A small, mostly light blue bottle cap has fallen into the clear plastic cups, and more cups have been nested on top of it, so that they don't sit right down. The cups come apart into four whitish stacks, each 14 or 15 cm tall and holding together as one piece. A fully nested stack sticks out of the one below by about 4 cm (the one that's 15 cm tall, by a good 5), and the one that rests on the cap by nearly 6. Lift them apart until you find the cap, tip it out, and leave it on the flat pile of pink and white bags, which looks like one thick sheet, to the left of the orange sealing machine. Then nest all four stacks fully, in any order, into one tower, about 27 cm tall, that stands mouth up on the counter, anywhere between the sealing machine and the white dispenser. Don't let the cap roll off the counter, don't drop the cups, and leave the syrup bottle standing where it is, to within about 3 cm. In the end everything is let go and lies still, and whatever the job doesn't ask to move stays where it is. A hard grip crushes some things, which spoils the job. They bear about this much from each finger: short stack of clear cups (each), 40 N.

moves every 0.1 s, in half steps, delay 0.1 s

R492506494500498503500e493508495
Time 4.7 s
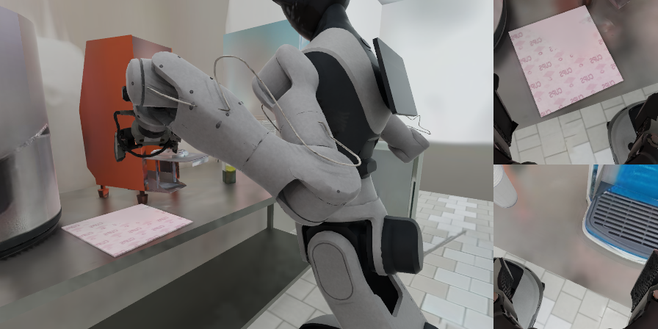C512 R583535590422558525530500595121e655540511 L441531417460558571588501548120e533536362

R469518477497494511500e474530486
R435528454495486521500e448556474
R399524435494478532500e417574467
R366506418497472542500e393580464
R345476407501468550500e373576466
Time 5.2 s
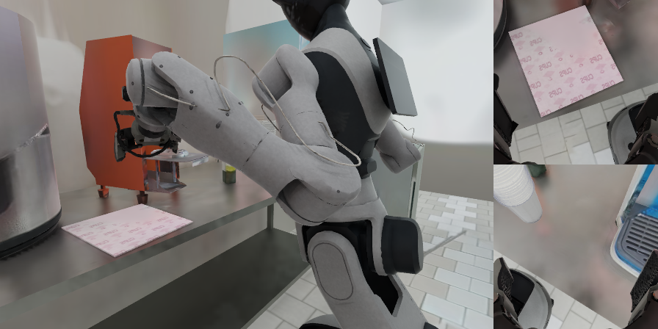C512 R567540579412545513517506598121e644549506 L441531417460558571588501548120e533536362

R343444401505466551500e364564471
R362422408508468549500e371546478
R394420423510474542500e395530484
R438442451507484526500e431514489
R474474480502494511500e471506494
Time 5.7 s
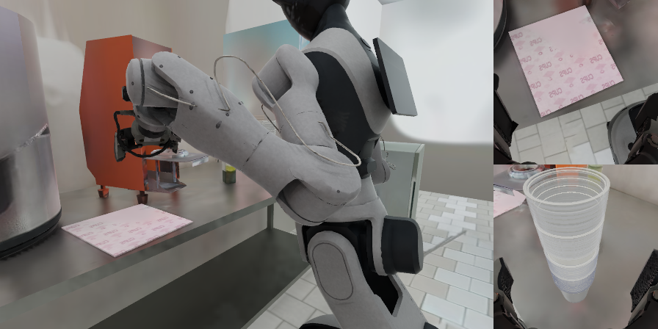C512 R535526558401509490490501599121e616562501 L441531417460558571588501548120e533536362

R493492495
hold
hold
hold
R489504499
R479508497
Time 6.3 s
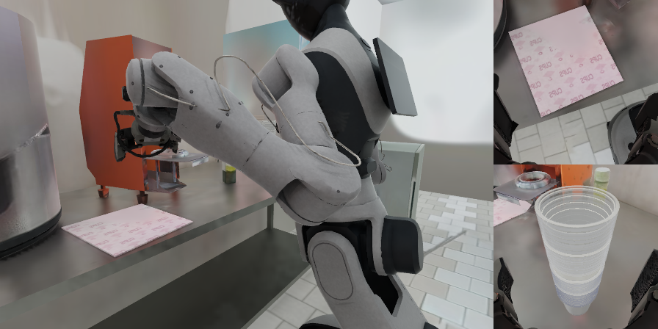C512 R533525557401506488488500599121e613563500 L441531417460558571588501548120e533536362

R475508496e506498498
R473508497e517498501
R476514494
R476512494
R476508497
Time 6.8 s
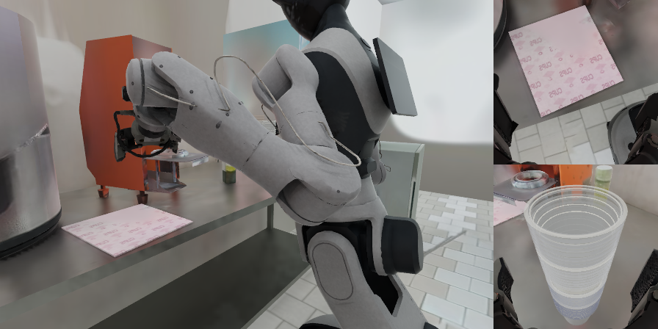C512 R527527556401506488488500599121e613563500 L441531417460558571588501548120e533536362

R475508498e517498507
R473508497e526498511
R476516494
R475512496499498499492
R473508497499500501492e502500506
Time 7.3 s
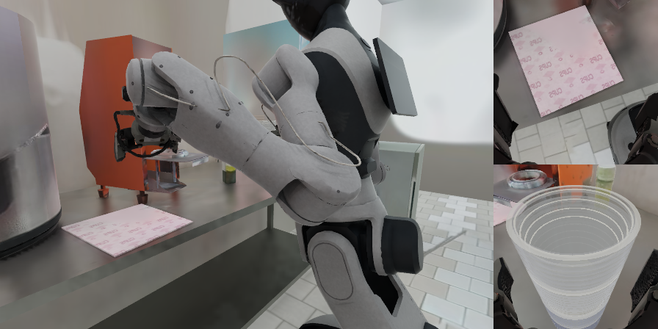C512 R521529556401506488488500599120e613563501 L441531417460558571588501548120e533536362

R485504498499500501484e511498506
R497508497500498497484
R500504500501500499484
R500502500500500500484
R500502500500500500484
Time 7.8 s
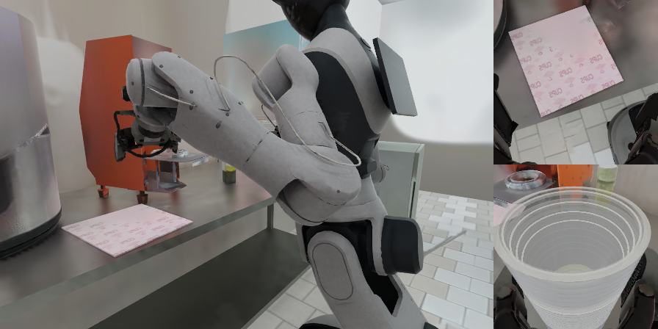C512 R518530556401505488488500599095e613563501 L441531417460558571588501548120e533536362

R500502500500500500487
R500502500500500500489
R500502500500500500492
R500502500499500499492
R500490500
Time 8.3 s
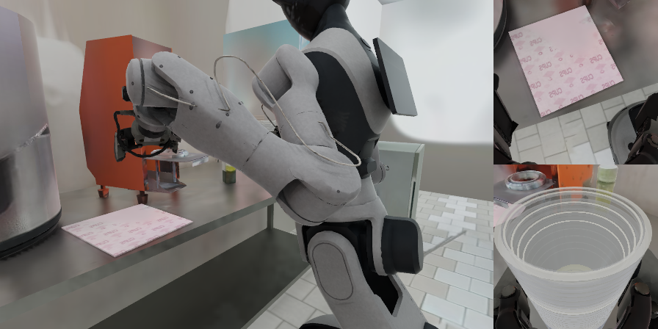C512 R518530555401505488488500599091e613563501 L441531417460558571588501548120e533536362

R500480500
R500472500
R500472500e531496534
R501472499e535494539
R502478496504496499490
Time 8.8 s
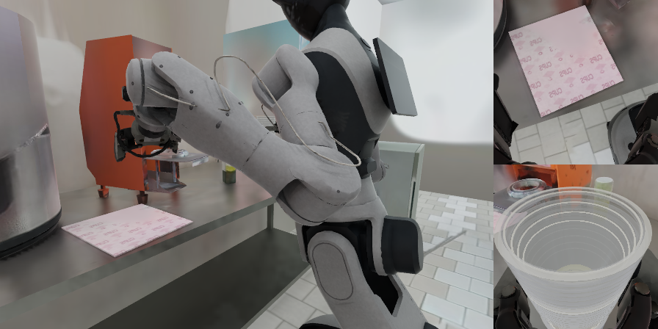C512 R518524556401505489489501599091e616563506 L441531417460558571588501548120e533536362

R500474497
R500472500500496500490
R500470500e516494542
R500472503503498500490e516492542
R501472499504496499490
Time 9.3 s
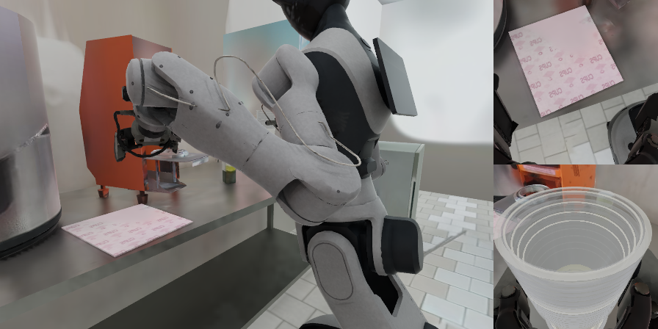C512 R518518555401505486486501599091e619562515 L441531417460558571588501548120e533536362

R501472499501496499490
R500472500503496500490
R499472501
R500472503500498500490
R501472501500496500490
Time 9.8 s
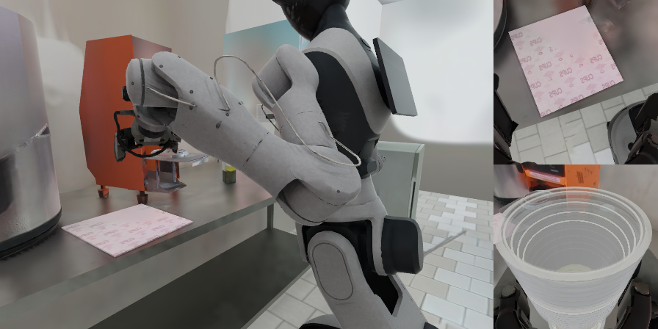C512 R518511555402505483483501598091e620560523 L441531417460558571588501548120e533536362

R501472501
R501472501503498500490
R501482501
R500492503
hold
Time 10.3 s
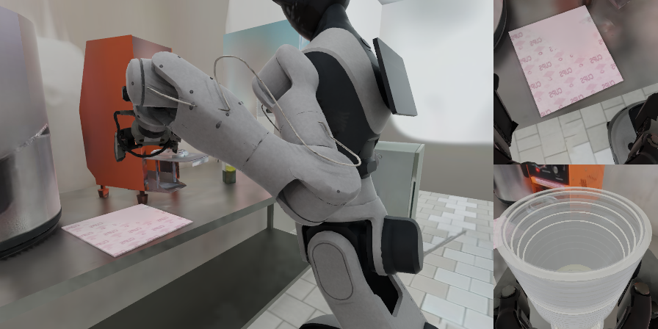C512 R518506555402505480480500598091e620559529 L441531417460558571588501548120e533536362

hold
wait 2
R508500506e505498503
R532498517499502499490e513496499
R560496532496504498490e520496493
R583492542496506498490e528494489
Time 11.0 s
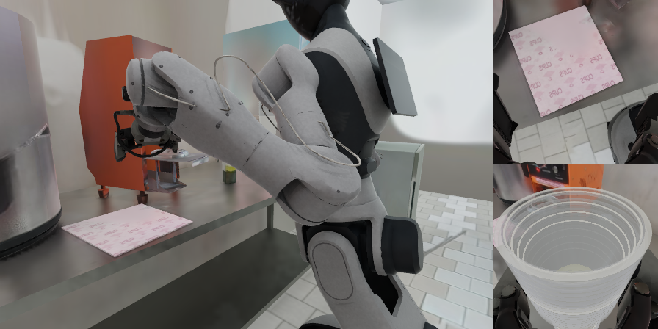C512 R522505557402505480480501598091e621558529 L441531417460558571588501548120e533536362

R597488543499508499490e533492486
R603484537501510499490e535492485
R596484527504508499490e531492483
R577486517506506500490e525494486
R547490511504506502490e518496490
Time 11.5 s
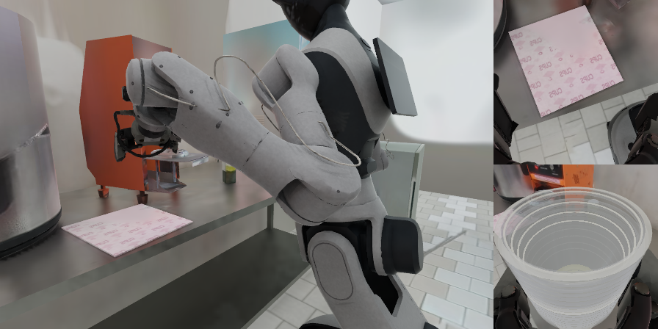C512 R546501564401505484484501599091e628557526 L441531417460558571588501548120e533536362

R521498505e507498493
R507502502
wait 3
L500500503e499502501
L498502513504502499500e496504504
L497504527509504498500e491510508
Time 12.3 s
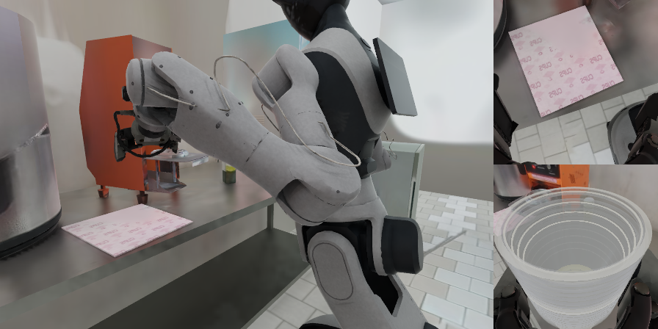C512 R550500565401505486486500599091e630556525 L441532418460558571588501548120e532537363

L495504539513504497500e487514512
L491502553517506495500e481520517
L492504566520508496500e476524521
L492502579522510494500e472526525
L495498590525512492500e466528531
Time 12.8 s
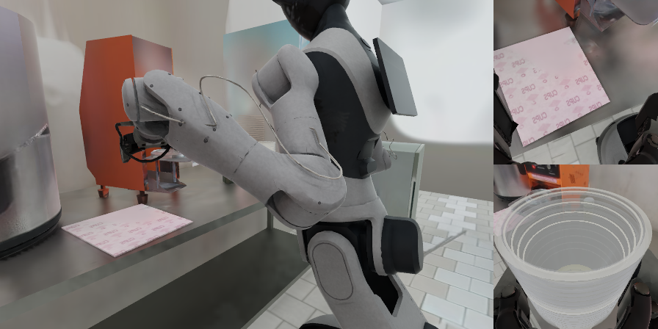C512 R550500565401505486486500599091e630556525 L439532431466549581590492543120e528541367

L497494602527514492500e461528535
L503490612527518492500e458528537
L508486621526520493500e454526541
L512480628526520493500e452524545
L522474636525522492500e449522548
